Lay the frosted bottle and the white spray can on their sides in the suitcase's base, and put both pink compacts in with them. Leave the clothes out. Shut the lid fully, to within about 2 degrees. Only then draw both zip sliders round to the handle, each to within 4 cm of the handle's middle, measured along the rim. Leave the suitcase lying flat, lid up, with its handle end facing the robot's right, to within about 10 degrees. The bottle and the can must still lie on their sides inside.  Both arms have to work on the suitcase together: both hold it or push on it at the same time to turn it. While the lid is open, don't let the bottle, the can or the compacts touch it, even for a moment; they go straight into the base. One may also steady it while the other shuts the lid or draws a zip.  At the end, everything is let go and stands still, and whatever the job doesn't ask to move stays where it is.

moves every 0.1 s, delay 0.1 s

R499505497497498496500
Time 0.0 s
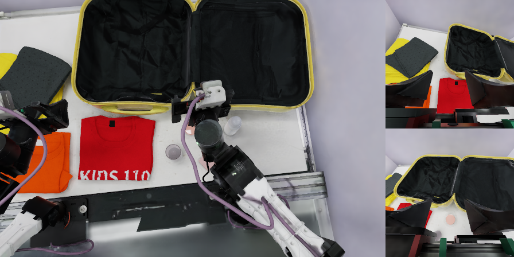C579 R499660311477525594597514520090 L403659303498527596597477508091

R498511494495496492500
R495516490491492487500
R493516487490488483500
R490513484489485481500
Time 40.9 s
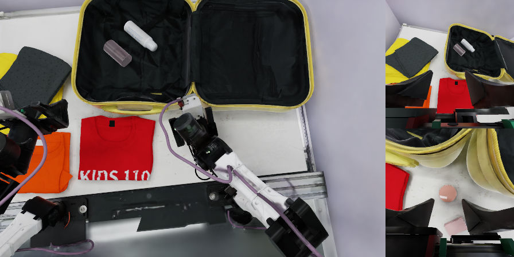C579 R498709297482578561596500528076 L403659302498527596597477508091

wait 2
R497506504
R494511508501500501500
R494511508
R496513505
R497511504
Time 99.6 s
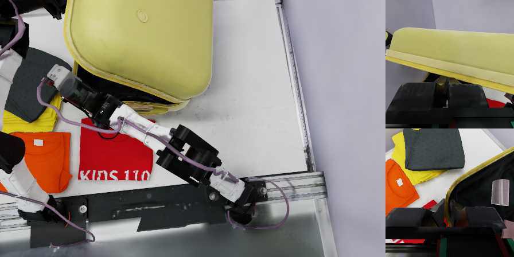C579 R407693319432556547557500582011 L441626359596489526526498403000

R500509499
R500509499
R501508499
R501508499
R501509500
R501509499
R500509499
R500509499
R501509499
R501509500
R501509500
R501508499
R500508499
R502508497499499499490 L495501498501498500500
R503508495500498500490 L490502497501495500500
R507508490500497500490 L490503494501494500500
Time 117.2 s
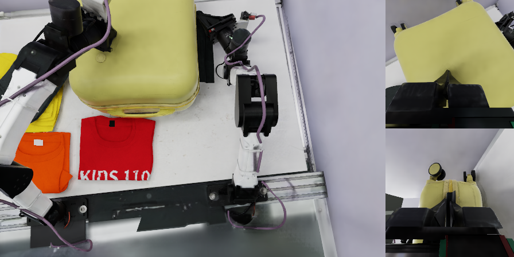C579 R505689390449501586500600499007 L444660355534553577591500460000

R494506514497491501500 L494554485482501508500
R494506513497491501500 L495554485482501508500
R494506514497491500500 L495554485482501508500
R493506514497491500500 L495554484482501508500
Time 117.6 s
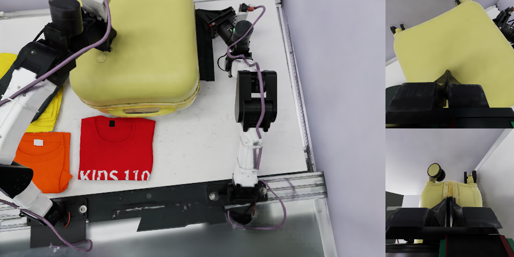C579 R504689395442501581500600498007 L444660355534553578592500460000

R493506514497491500500 L495554484482501508500
R493507513497492500500 L495554484482502508500
R493507513497493500500 L494554484482502508500
R494507514498493500500 L494553484482502508500
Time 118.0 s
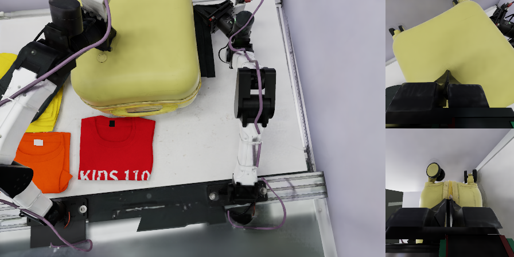C579 R502689399434502575500600497007 L444660356533553578592500461000

R493506514498494500500 L495553483481502508500
R493506515499494500500 L495554482481502508500
R493506515498495500500 L495554482481502508500
R493506515499495500500 L494553481481502508500
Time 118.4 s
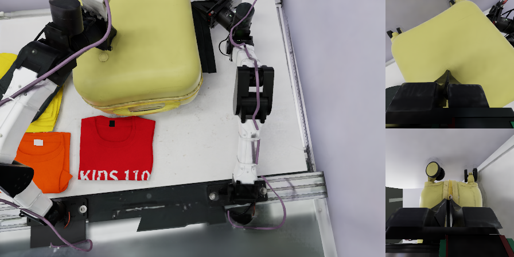C579 R499690403428502569500600497007 L444660356533553578592500461000

R492505513499494500500 L495553481481502508500
R490504512499494500500 L494553481481502508500
R489504512500494500500 L494553481481502508500
R487503511500496500500 L495552483482502508500
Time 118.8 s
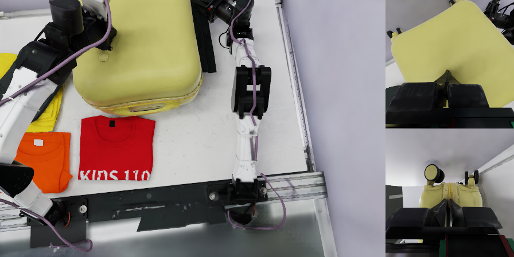C579 R498690407423502564500600497007 L444660356533553578592500461000

R486503510 L496550484483502507500
R487491507503499501500 L498539488487502506500
R488491506503500501500 L499531491490502504500
R487490505504501501500 L500524494493502503500
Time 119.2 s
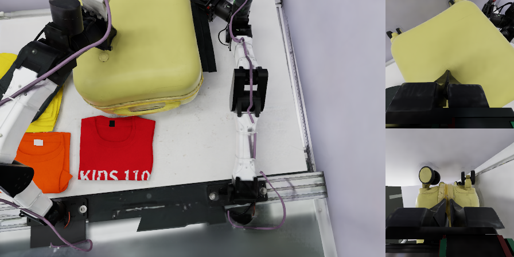C579 R497693409421504561501600494009 L444660356533553578592500461000

R488490505504501501500 L500520495494502502500
R488491504504502501500 L501516496496502502500
R488490504504502501500 L501512497497502501500
R488490503504502501500 L502509497498502501500
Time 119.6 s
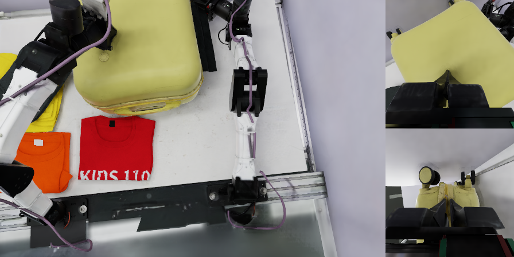C579 R496693409421505561501600493009 L444660356533552578592500461000

R488491503504502501500 L502506498499502500500
R489491504504502501500 L502504498500502500500
R488490504504502501500 L502501499
R488490503504502501500 L503498500501502499500
R488490503504502501500 L503497500
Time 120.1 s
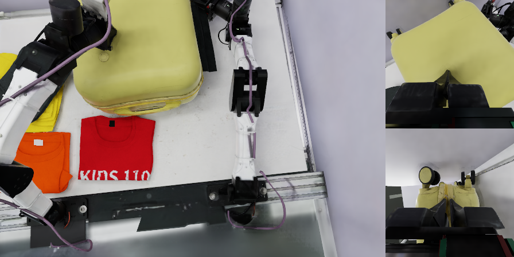C579 R496693409421505561501600493009 L444659356534552579592500461000

R488491504504502501500 L503497500
R488491503504502501500 L503497500
R488490503504502501500 L503497500
R488490503504502501500 L503497500
R488490504504502501500 L503497500
R488490504504502501500 L503497500
R488490503504502501500 L503497500
R488490504504502501500 L504497500
R488491504504502501500 L503497500
R488490504504502501500 L504497500
R488491504504502501500 L503497500
R488490503504502501500 L503497500
R488491503504502501500 L502498500
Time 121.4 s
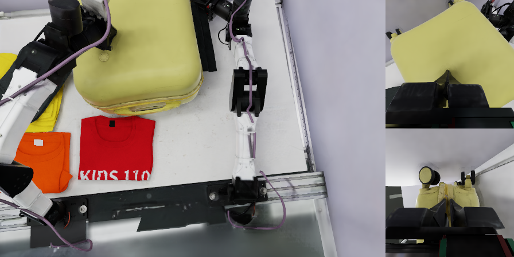C579 R496693409421504561501600493009 L444659356534552578592500460000

R488491503504502501500 L501498501
R488491503504502501500 L500498501
R488491504504502501500 L500498501
R488491503504502501500 L500498501
R488491503504502501500 L500498501
R488491504504502501500 L500498501
R488491503504502501500 L500498501
R488491504504502501500 L500498501
R489491504504502501500 L500498501
R497488503507508501500 L498510496497500502500
R506485503509514501500 L495522490492500504500
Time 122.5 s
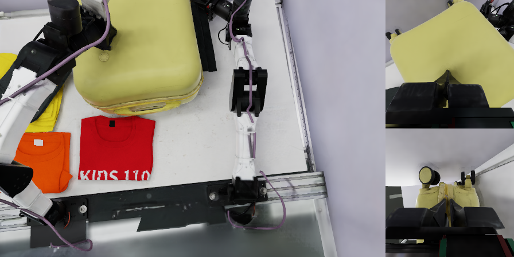C579 R496693409421504561501600494009 L444659356535552578591499459000

R506488501507517501500 L494530488489500506500
R506490499504516500500 L493538485486500507500
R504492500503510500500 L492543484484499508500
R501494500501505500500 L492549482482499509500
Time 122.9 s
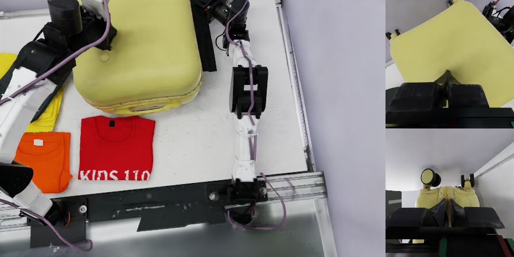C579 R497693409430504571500600495009 L444659356535552578591500459000

R500494502 L491552481481499509500
R498494503 L491556480480499510500
R497494505 L491555481481499509500
R496494508 L491554481481499509500
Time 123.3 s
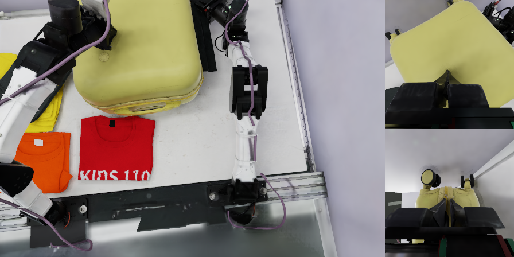C579 R497693409431504572500600495009 L444660356535552578591500459000

R495494509 L491554481481499509500
R494494509503501501500 L491554481481499509500
R493494510502502501500 L491554481481499509500
R492493511503502501500 L491555481481499509500
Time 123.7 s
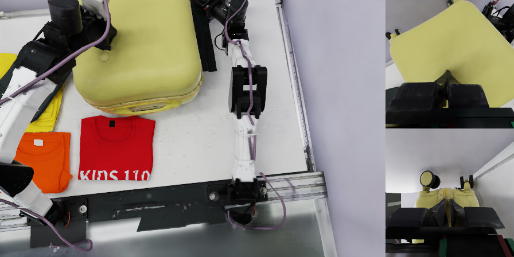C579 R496696410431507572501600491009 L444659356535552578591500459000

R491473512508501502500 L491555481481499509500
R492447515516501502500 L491555481481499509500
R490434516519500502500 L491555481481499509500
R489433516520500502500 L491555481481499509500
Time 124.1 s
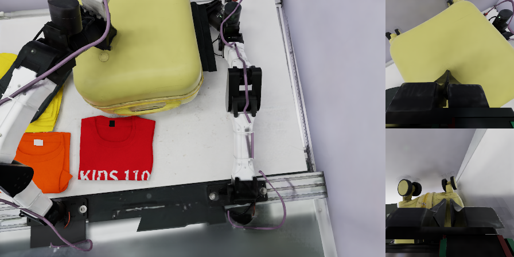C579 R494708412432517572502598479009 L444659356535552578591500459000

R488438515519500503500 L491555481481499509500
R489442513518499503500 L491555481481499509500
R489445513517499503500 L491555481481499509500
R489444512517499503500 L491555481481499509500
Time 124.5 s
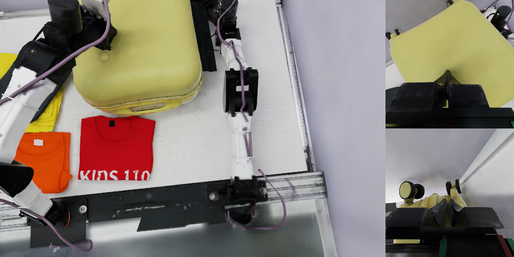C579 R492706416433515572503598482009 L444659356535552578591500459000

R491443510517501503500 L492553483482499509500
R493443508516502503500 L493552484483499508500
R495442506516502504500 L494541489487499506500
R495441505517501504500 L496532491490499505500
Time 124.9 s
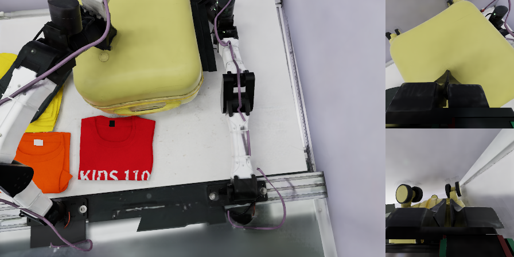C579 R490707418433516573503598482009 L444659356535552578591500459000

R496439504518500504500 L497525494493499504500
R496439503518500504500 L498521495494499503500
R496438503518500504500 L498517496496499502500
R496439503518499504500 L498514497496499502500
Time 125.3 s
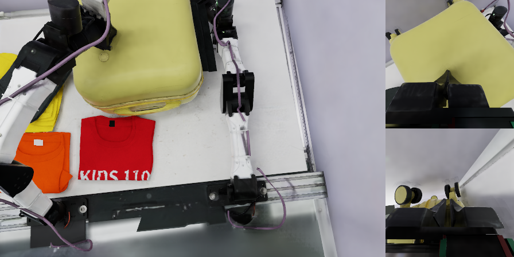C579 R489707418434516574503598481009 L444659356535552578591500459000

R497439503518499504500 L499511498497499502500
R497440503518499504500 L499508498498499501500
R497446501516499503500 L499505499499499501500
R498457500514499502500 L500503500500499500500
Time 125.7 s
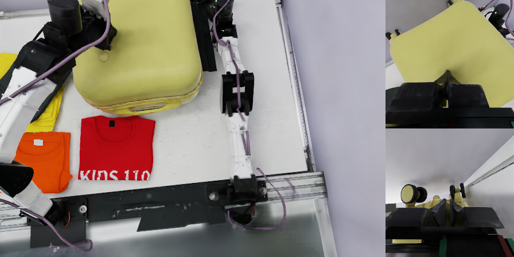C579 R489702419435512575502599486009 L444659356535552578591500459000

R498464499511499502500 L500500500501499500500
R498470498510498501500 L500499501
R498476498508498501500
R498477498508498501500
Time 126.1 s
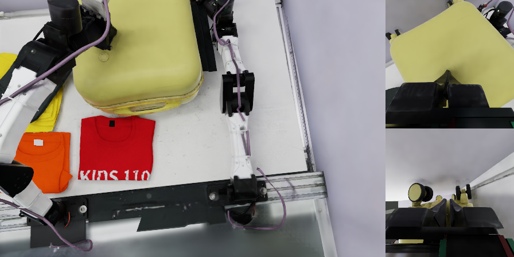C579 R489698420435508575501599490008 L444659356535552578591500459000

R498477498508498501500
R498478498507498501500
R498478498507498501500
R498479498507498501500
R498480498507498500500
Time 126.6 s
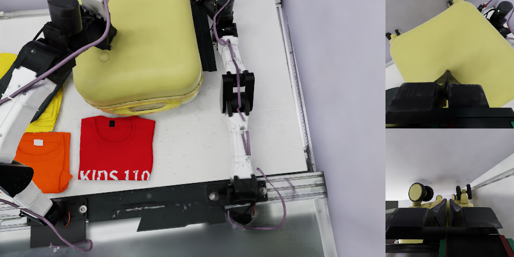C579 R489698420435508575501600490007 L444659357535552578591500459000

R498481498506498500500
R498483498505499500500
R498484499504499501500
R499485499504499501500
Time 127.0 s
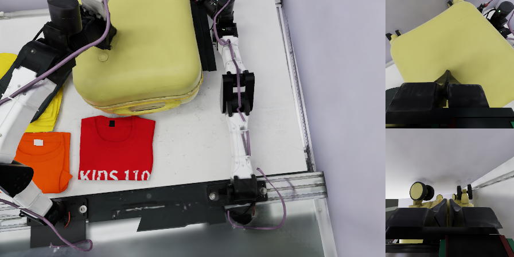C579 R489697419434506575501600493007 L444659357535552578591500459000

R498485499503499500500
R498485499503499500500
R498486499
R498486499
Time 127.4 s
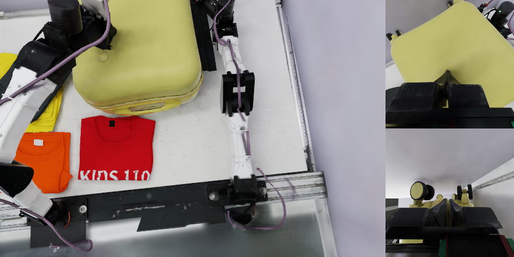C579 R489697419434506575501600493007 L444659357534552578592500460000

R499487499
R499489500
R500492501 L500502498
R500495502 L500503497
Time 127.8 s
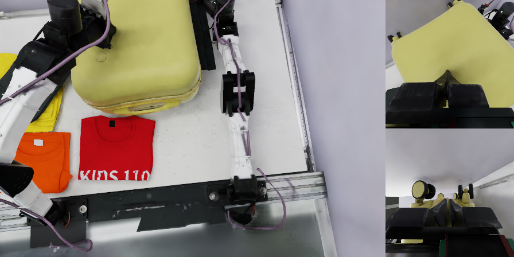C579 R489694419433504574501600495007 L444658357534550579592501460000

R501497502 L500503497
R500497502 L500503497
R501497502 L500503497
R501497502 L501503497
R501498502 L501503497
R501499502 L501503497
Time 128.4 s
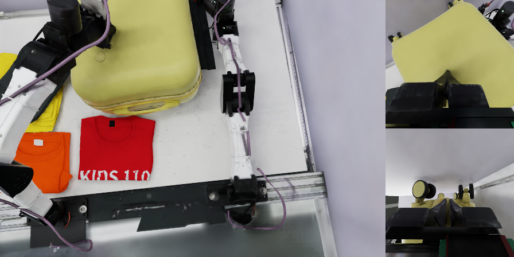C579 R489693419432504574501600496006 L444658357534550580592501461000

R501500502 L501503497
R501500502 L502503497
R501500502 L502503497
R501500502 L501503497
R501500502 L501503497
R504500501 L502497498501502499500
R507499501501501501500 L503491498502503498500
R514498498503501501500 L508479501506504496500
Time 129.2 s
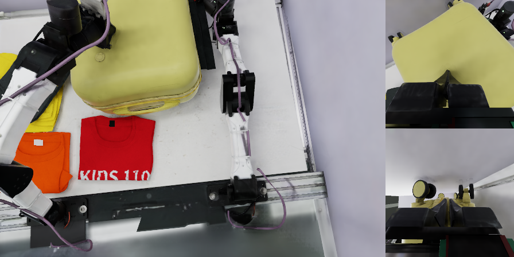C579 R488693419432504574501600496006 L444658357534550580592501461000

R520496496504500501500 L512468504509505494500
R526497490503500501500 L524465510512506493500
R531497484 L535460517515506492500
R530498486 L533460519516503493500
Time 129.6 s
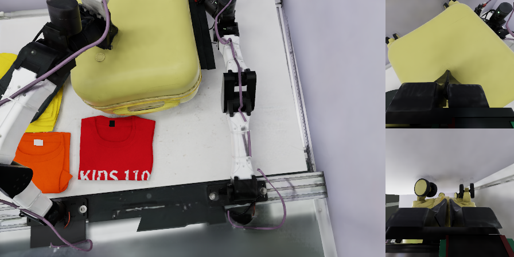C579 R490692417432502574500600497006 L447658357538549578590499457000

R531503485501500500500 L536460526518502492500
R533508484500500500500 L534461529519500492500
R533511483 L531462531519499492500
R527512482 L529466530519498492500
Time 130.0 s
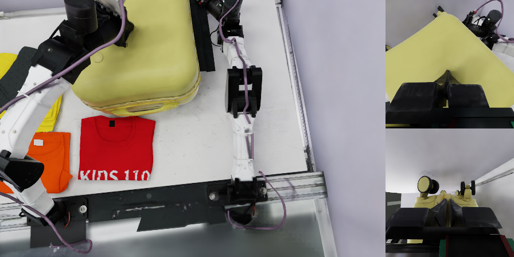C579 R493690413432502573500600497006 L459656359546544577587498450000

R521510483499499500500 L525470527518498492500
R519507487 L514469525517496492500
R513504490 L507475523515495493500
R509502491 L500480520513495494500
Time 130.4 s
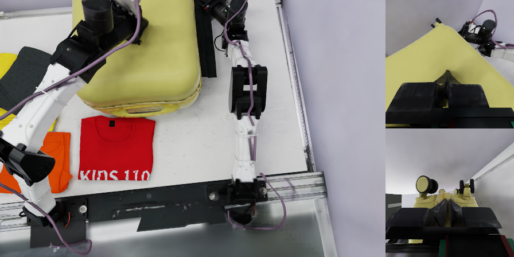C579 R497692410433504574500600494006 L468657362550538578585498447000

R508503491 L497484518512494495500
R508504492 L496489516510494496500
R507503492 L494492512507494498500
R506501492 L491494510506494499500
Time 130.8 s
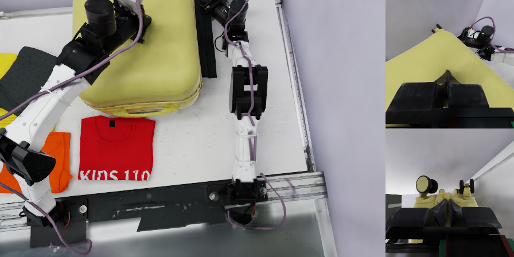C579 R498693410433504574500600494006 L470657364551532580584499446000

R506500492 L490496509505494499500
R506500492 L490498509504494500500
R505499493502498500500 L489500509503494500500
R504496494503498500500 L488502509502493500500
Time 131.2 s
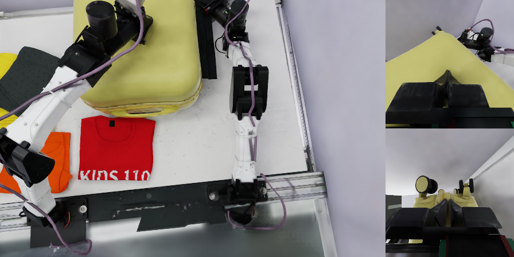C579 R499694409434506575500600493006 L471658364552530580584499446000

R502495496504497500500 L487501510502493500500
R501494497505498500500 L486500509502493501500
R500492497505498500500 L486499509501493501500
R499493498505498500500 L485500509501493501500
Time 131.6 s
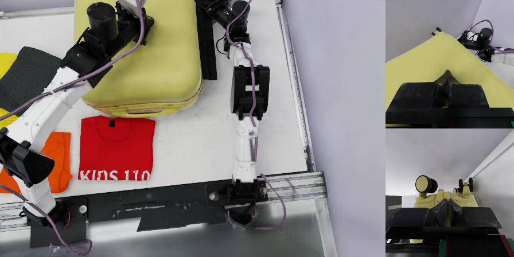C579 R499695408433506574500600491006 L471659364553529580583498445000

R499493498505498500500 L485500510501492501500
R499493499505499500500 L485500510501492501500
R499493499505499500500 L487500509501493501500
R499493499505499500500 L489500507501494501500
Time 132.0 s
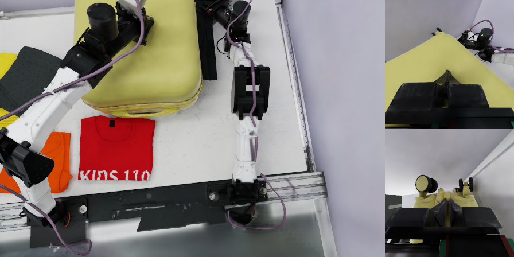C579 R500695408433506574500600491006 L471658364553529580584498445000

R499493499505499500500 L489500507501494501500
R498493500505500500500 L490500507501495501500
R498493501504500500500 L492501505500497501500
R499493501504500500500 L495501503
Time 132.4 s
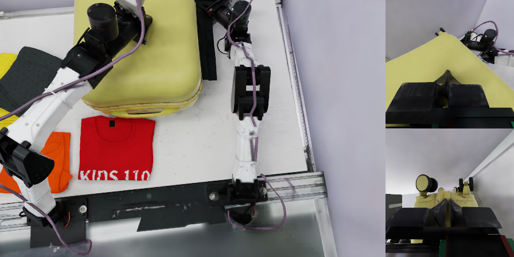C579 R500694408432506573500600492006 L470658365549528582586499449000

R499494501504500500500 L496501502
R499494501504500500500 L497500501
R499494501504500500500
R499494501504500500500
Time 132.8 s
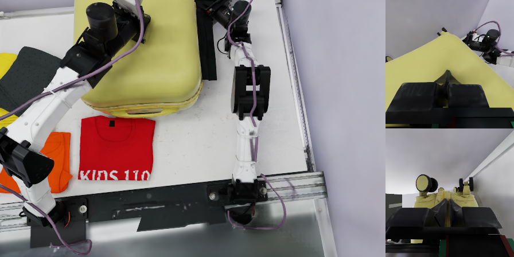C579 R500694408432506573500600492006 L468658366548528583587500450000

R499494501504501500500 L502499499
R499494501504501500500 L503499499
R499494501504501500500 L503499499
R499495501504501500500 L503499499
R499494501504501500500 L503499499
R499494501504501500500 L502499499
R499494501504501500500 L502499499
R500497501504500500500 L502499499
R500500501505500500500 L502499499
R502506500505500500500 L502499499
R503513500504500500500 L502500499
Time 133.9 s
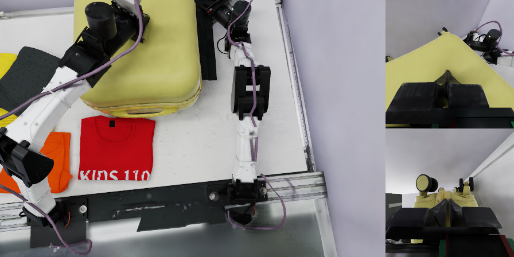C579 R500694408432505573500600493006 L468658366548528583587500450000

R510514499504500500500 L502500499
R516515499504500500500 L503500499
R521511494504502500500 L503500499
R526508489504504500500 L502501499
R525508490503505500500 L502501499
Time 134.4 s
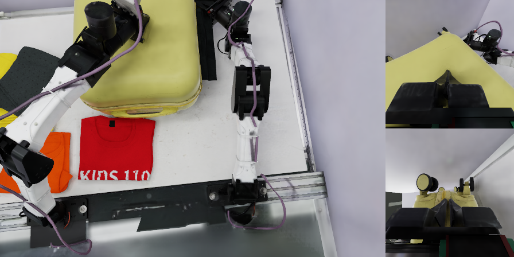C579 R500694407431503573500600495006 L468658366548529583587499450000

R522500489501507500500
R519496489500509499500
R515496492500509499500
R511501497500509499500
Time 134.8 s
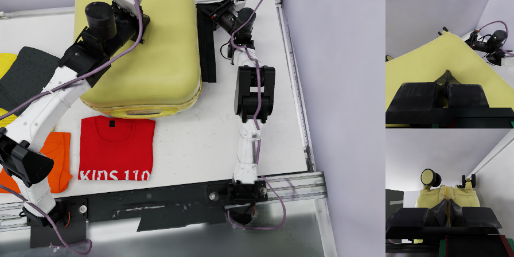C579 R503687401432498573498600501007 L468659366548529582586499450000

R508541504489510499500
R512597513474511499500
R518629522464512500500
R523634526462513499500
